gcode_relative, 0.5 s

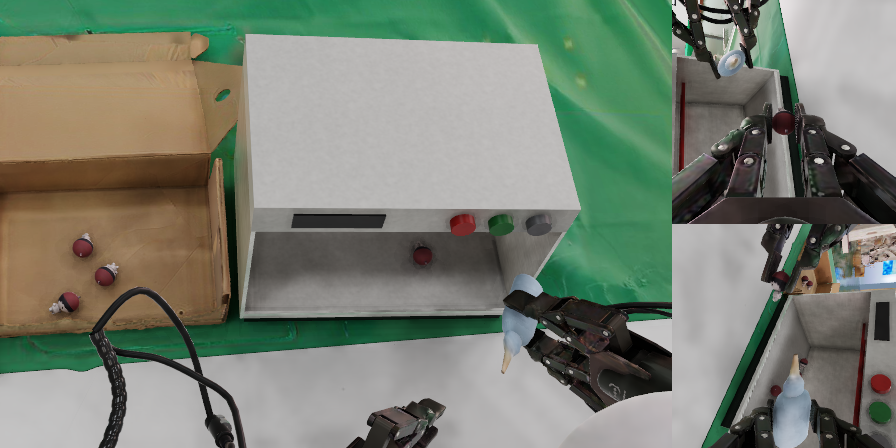R 375 -126 129, 71 55 -44, 33 30 90, 37. L 282 -20 115, 63 -65 -44, -48 12 -87, 19. Camera -3 193 886, 53 -17 -83, -8 -99 14

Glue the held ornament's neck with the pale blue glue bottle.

T1 G91 G1 X2.2 Y-48.6 Z-3.7 A12.0 B10.1 C-11.9 S7.8
T2 G91 G1 X16.1 Y0.1 Z0.6 A-2.5 B2.4 C1.7 S5.8
